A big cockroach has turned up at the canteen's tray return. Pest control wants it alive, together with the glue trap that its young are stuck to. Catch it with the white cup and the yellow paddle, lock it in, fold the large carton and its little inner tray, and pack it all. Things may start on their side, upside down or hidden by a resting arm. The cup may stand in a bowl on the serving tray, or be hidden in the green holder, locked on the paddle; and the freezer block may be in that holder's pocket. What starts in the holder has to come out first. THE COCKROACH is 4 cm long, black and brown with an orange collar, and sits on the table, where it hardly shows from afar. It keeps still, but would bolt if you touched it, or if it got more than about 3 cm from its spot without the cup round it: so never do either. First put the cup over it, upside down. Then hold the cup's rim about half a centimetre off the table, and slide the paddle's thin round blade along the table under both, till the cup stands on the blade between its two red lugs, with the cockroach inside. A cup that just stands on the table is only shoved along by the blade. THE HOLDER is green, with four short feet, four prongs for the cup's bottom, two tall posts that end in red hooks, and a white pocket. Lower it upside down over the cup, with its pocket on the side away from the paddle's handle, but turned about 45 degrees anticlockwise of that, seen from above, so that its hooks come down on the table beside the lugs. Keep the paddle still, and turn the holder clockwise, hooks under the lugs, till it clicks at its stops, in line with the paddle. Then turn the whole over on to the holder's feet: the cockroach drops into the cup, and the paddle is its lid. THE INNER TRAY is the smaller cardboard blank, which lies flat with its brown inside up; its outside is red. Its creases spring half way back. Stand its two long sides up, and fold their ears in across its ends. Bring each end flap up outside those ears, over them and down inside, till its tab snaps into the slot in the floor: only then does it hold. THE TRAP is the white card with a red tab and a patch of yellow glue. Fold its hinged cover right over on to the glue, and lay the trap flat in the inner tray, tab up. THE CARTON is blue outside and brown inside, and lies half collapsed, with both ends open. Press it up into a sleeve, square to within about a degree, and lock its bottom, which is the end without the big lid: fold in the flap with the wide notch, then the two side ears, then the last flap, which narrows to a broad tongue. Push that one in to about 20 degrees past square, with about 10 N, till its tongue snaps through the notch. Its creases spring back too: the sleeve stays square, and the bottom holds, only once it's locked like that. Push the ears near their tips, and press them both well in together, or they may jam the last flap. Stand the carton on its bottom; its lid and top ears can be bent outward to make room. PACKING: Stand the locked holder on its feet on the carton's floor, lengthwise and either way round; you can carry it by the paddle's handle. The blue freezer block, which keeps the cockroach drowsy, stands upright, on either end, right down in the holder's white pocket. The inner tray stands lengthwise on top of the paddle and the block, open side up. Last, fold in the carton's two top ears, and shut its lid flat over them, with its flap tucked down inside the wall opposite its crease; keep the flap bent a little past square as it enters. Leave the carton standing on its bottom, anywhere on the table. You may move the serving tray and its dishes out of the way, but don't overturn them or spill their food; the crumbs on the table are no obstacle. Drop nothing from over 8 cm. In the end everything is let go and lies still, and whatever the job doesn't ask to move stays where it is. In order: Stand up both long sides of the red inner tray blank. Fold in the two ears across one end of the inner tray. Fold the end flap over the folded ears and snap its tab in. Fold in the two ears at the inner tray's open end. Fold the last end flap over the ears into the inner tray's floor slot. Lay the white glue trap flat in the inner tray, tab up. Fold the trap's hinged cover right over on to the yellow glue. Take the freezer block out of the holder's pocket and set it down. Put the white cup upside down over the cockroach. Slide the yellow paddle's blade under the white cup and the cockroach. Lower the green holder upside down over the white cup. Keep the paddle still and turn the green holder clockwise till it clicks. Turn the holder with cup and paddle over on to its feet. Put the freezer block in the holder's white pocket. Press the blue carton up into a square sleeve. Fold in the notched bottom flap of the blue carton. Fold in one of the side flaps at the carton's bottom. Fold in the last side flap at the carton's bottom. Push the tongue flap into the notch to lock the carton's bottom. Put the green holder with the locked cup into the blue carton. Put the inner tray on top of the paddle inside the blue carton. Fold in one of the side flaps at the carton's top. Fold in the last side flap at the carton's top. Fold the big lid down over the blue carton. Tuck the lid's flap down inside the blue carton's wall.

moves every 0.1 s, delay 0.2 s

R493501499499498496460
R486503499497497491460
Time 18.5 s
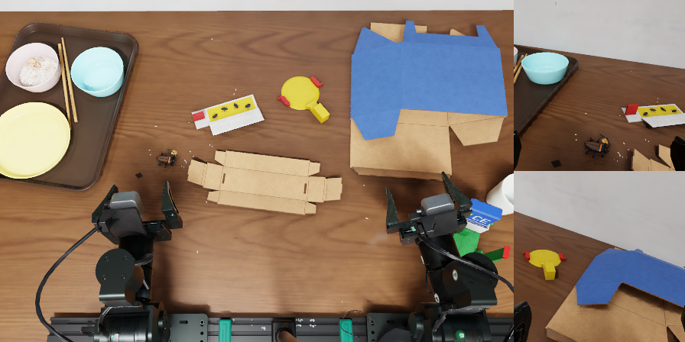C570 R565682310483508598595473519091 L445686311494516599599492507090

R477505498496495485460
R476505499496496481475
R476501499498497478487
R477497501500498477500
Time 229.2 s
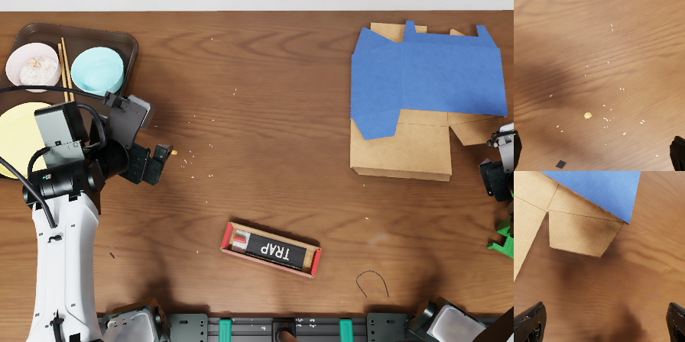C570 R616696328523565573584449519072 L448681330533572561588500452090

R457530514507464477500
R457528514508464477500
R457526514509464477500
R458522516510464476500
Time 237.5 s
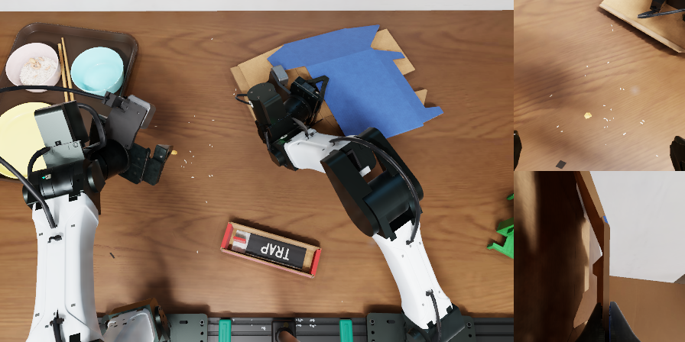C570 R534709378564516575508401514003 L448681330533572561588500452090

R503498499
R503498499
R503498499
R502498499
R502498499
R501497499
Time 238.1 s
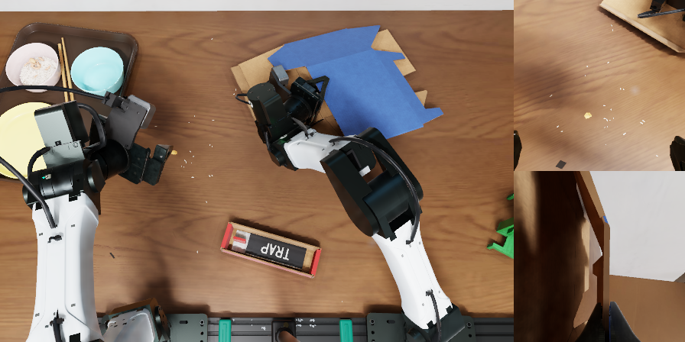C570 R535709377565515575508401513003 L448681330533572561588500452090

R501497499
R501497500
R501497500
R501497500
R501497500
R501497500
R501497500
R501497500
R501497500
R501497500
R501497500
R501498500
R500498500
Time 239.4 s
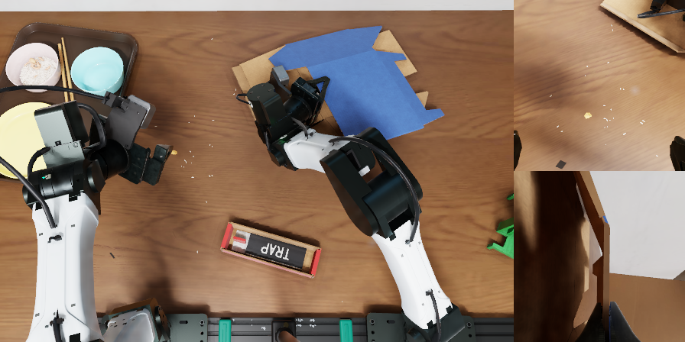C570 R535709377565515574508401513003 L448680330533572561588500452090

R500498500
R500498500
R499501501499499500540 L500500500500500500460
R498504501498498501540 L500500499500500500460
R497509501498498502526 L500500500500500500481
R497512502498499504500
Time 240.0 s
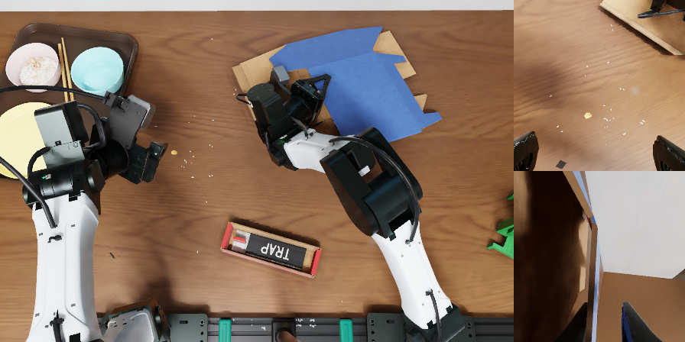C570 R535709377566515574507401514030 L448680330533572561588500452060

R490513500498499506500
R484515497498498508500
R474510494499499511500
R463506490499498512500
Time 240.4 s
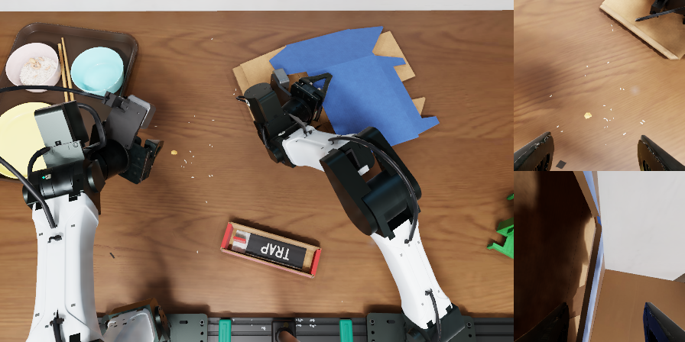C570 R535712376567519572505402521044 L448680330533572561588500452050

R461484488502499518500 L515512502495497494500
R466465486504500522500 L531523505491493488500
R497460479504503529500 L549533508486486480500
R524456472503505535500 L557542507481479473500
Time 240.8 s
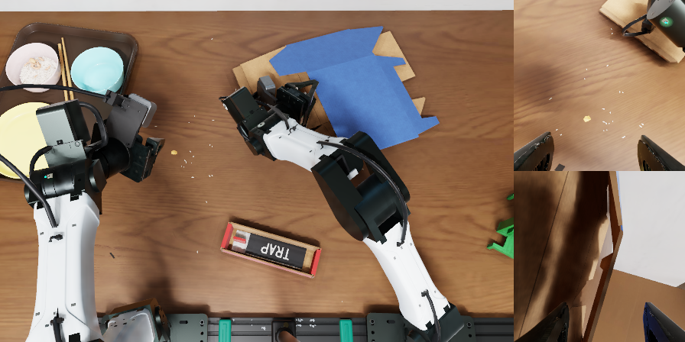C570 R527711371566527570505405532044 L451680332535570562588498452050

R539450464501505538500 L558542509479473470500
R545453462498505538500 L557542509476470468500
R545463460495504537500 L555542509475468468500
R541472457493502536500 L553542510475467468500
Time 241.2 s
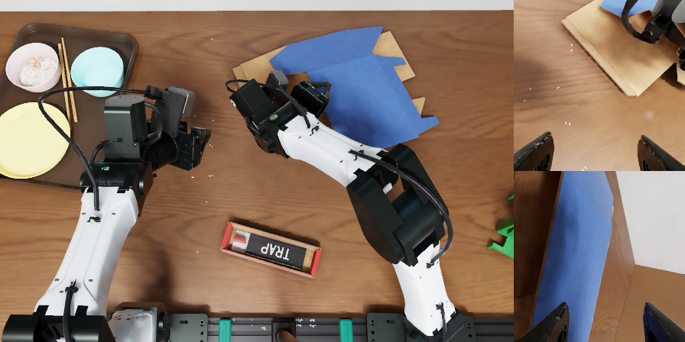C570 R536694361558546567536412530044 L475689339546564561589468466050

R540483454491501536500 L553538513476467467500
R540489451490500537500 L553535517477467467500
R540500449490500539500 L552537516477468468500
R538508448490499540500 L552537517477468468500
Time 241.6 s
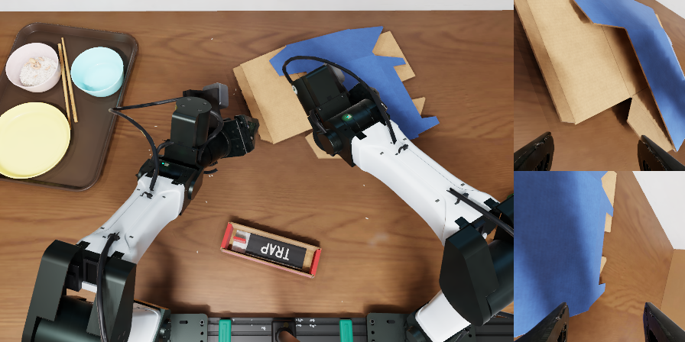C570 R551684349546564562560427532044 L495696345553558562579439490050

R535512448490497540500 L552532521479468468500
R531513449490495540500 L553528523481468468500
R514512462492492533500 L534517522485472474500
R498511474494490525500 L516509519488476481500
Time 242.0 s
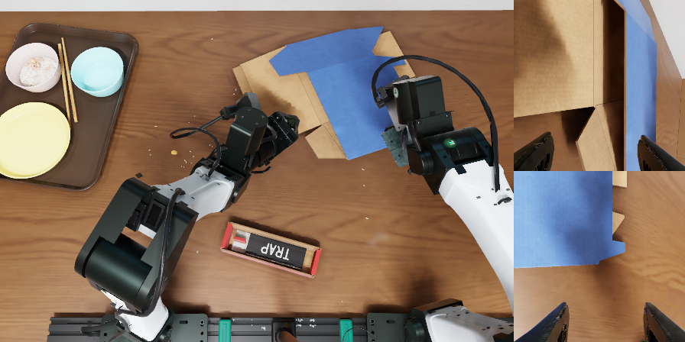C570 R574682332521583552587460528044 L519708351556551565549416524050

R485511485496489517500 L501500515494483489500
R485509489497492512500 L496498512498488494500
R487506491499494508500 L496502505499493498500
R490505492499496507500 L497504503499495500500
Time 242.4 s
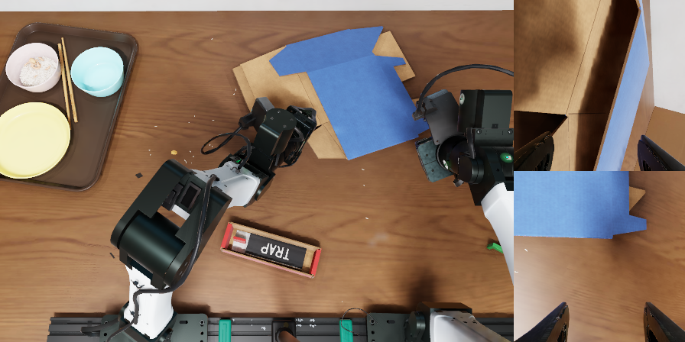C570 R576683328505587549591476533044 L524709355553549570530413539050

R493505492499497506500 L498504502500496500500
R494505492499497505500 L498504502500497501500
R494505492499497504500 L498505502
R494505492499497504500 L498505501
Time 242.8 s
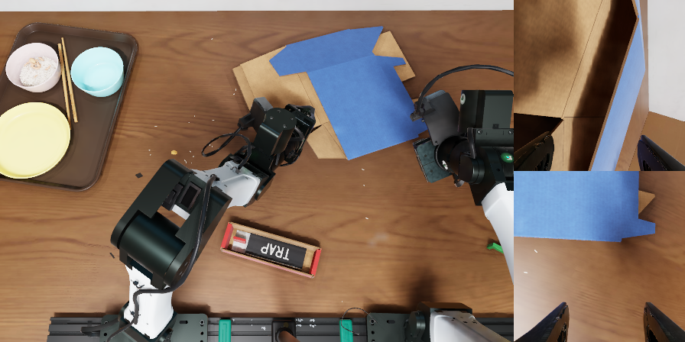C570 R575684327503587549591478535044 L523709355552548571528412540050

R494505492499497505500 L498505501
R494505492499498505500 L498505501
R494505492499498505500 L498505501
R494505492499498504500 L498505501
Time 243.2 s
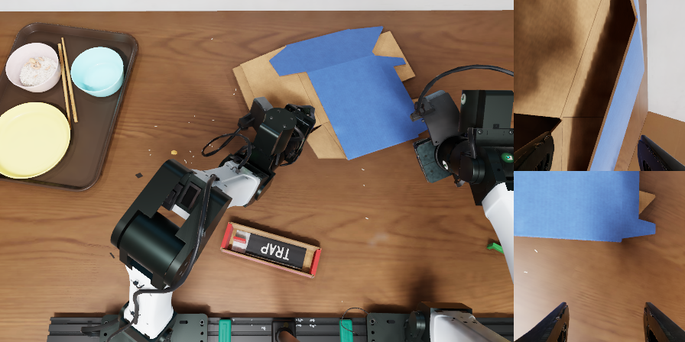C570 R575684327502587549591478535044 L523709355552548571528412540050

R494505492499498504500 L499505501
R494505492499498504500 L499503501
R494505492499498504500
R494505492499498504500
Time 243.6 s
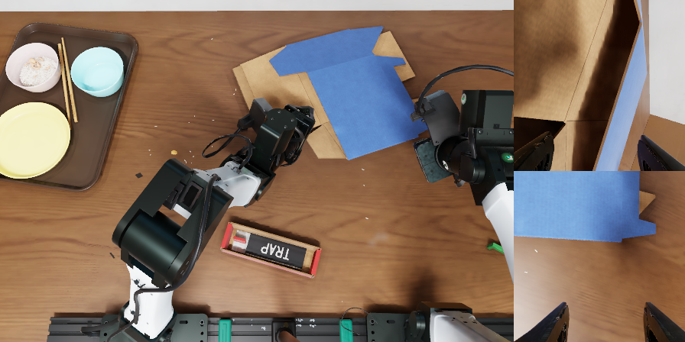C570 R575684327502587549591478535044 L523710355550549571528413540050

R495503493500498504500
R496501496500499503500
R498500498
hold
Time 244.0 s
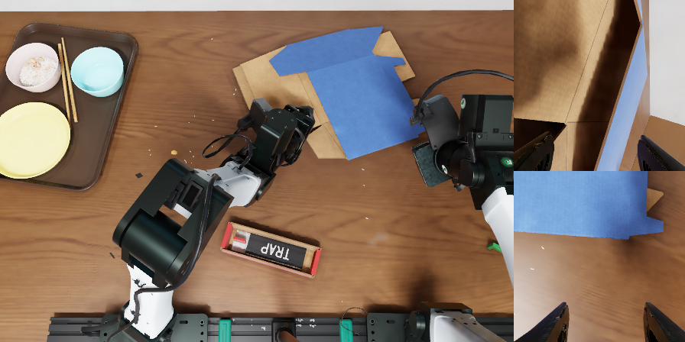C570 R574684326499587549591480536044 L523710356550549572528413540050

hold
hold
hold
L506502501499502501492
L512503502499504503492
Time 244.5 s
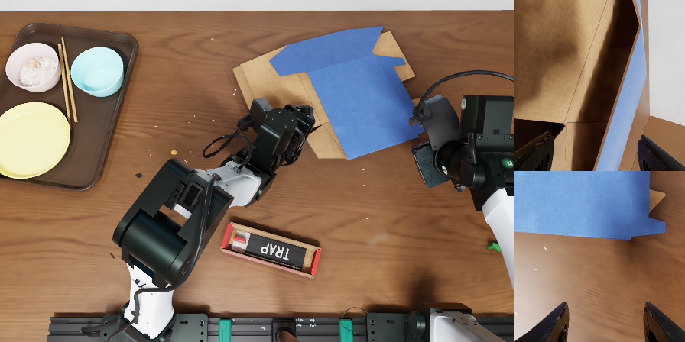C570 R574684326499587549591481537044 L523710356550549572528413540050

L519502505499506504500
L523501507500508506500
L524500509502507504500
L524500510505506502500
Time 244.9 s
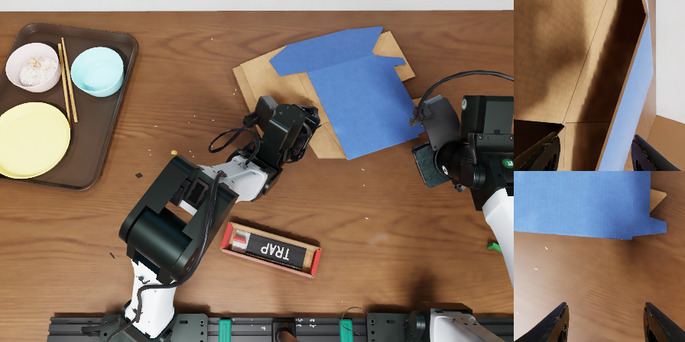C570 R574685325498587549591481537044 L526711357550553569532415542043

L522505507505504500500
L522508506505503498500
L521507505510502494500
L520505505514501490500
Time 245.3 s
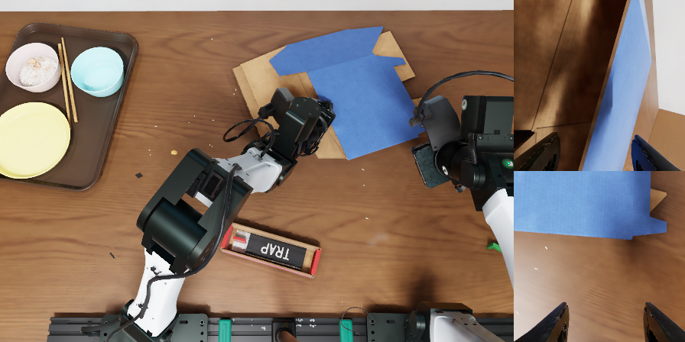C570 R574685325498587549591481537044 L536713361553550568534413537043

L513507502511501492500
L506512499506500496500
L500509498
L498506497
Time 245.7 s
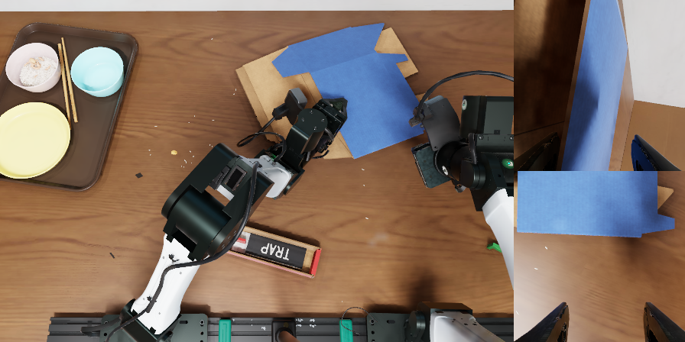C570 R574685325498587549591481537044 L542712363559533574525406523043

L498504497
L498504497
L498504497
L497504497
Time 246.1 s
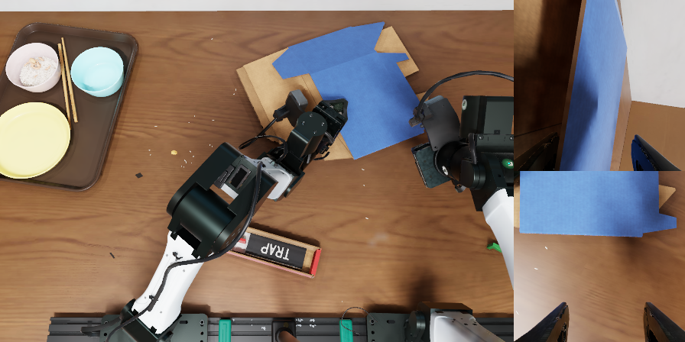C570 R574685325498587549591481537044 L542713363559532575524405522043

L498504497
L497504497
L498504497
L498504497
L498504497
L498504497
L498504497
L497504497
L497504497
L498504498
L498504498
L498504498
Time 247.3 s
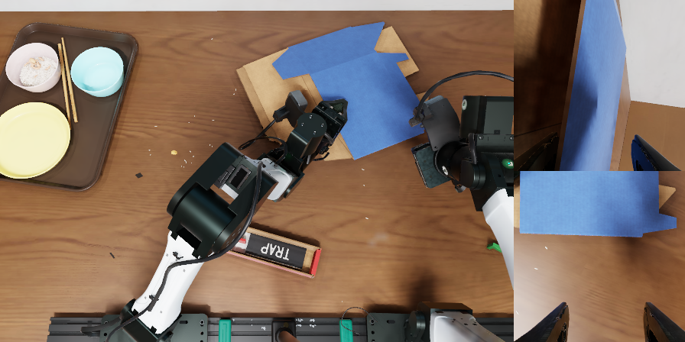C570 R574685325498587549591481537044 L542713363559531575523405521043

L498504498
L498504498
L498503498
L499502499
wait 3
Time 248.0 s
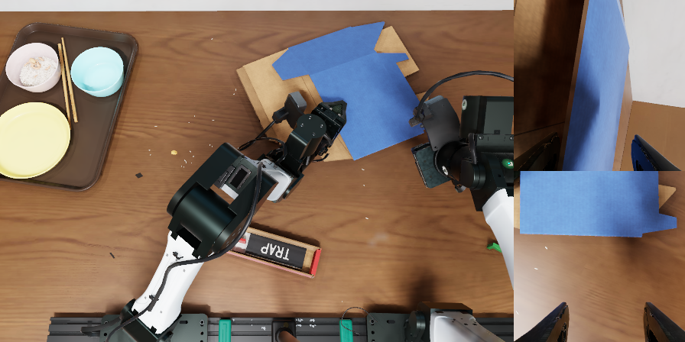C570 R574685325498587549591481537044 L542714362558532575524405522043

R507498500497501507460 L501494501503501497460
R515495501494502514460 L502487502507501495460
R523490501492503524480 L502484501510502492482
R524484504492501532500 L500494499509502493500
R523483503493500537500 L495479500507501493500
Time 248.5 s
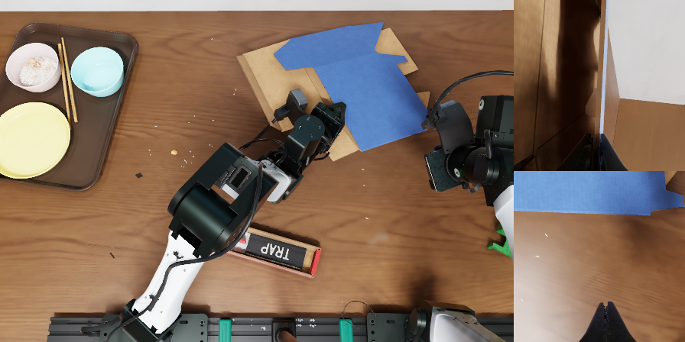C570 R579686322493591541595493532000 L543709363561523576518403515004

R522482506495499538500 L489459503504501493500
R514483510500498530500 L480438496495502492498
R509485514505496521500 L472416490488504489498
R502487514507495511500 L465405485482505486498
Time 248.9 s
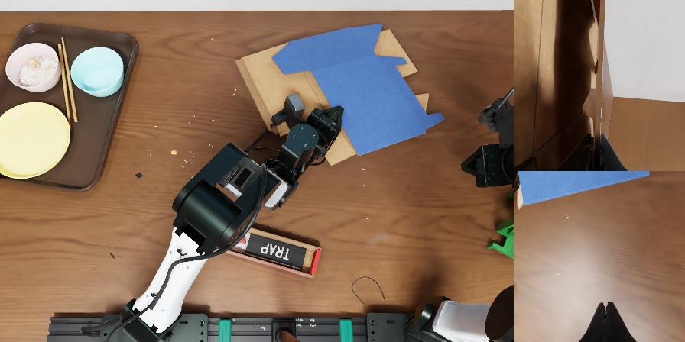C570 R591684318459588526591537517000 L540709360562522575517403515003

R501490514508496505500 L464406482479506484498
R500493511506497502500 L464409479476508483498
R501494509504498501500 L466408477476509482498
R502495509504498501500 L467409478475509481498
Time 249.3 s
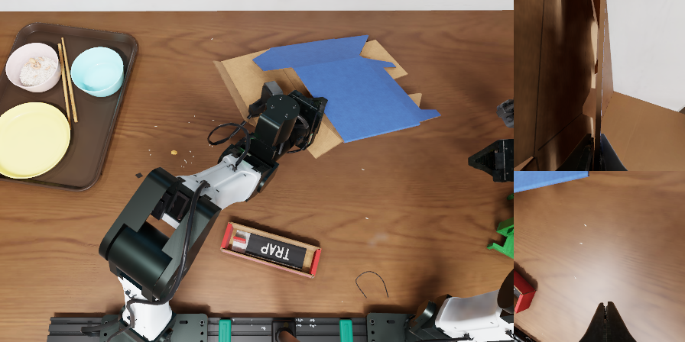C570 R591682319451583527587545520000 L528691355563539567512409540003

R502495509504498501500 L467410476475510480498
R502495508503498501500 L465425475472511481498
R502496508503499501500 L465437474470512481498
R503496508503499500500 L467448474471512481498
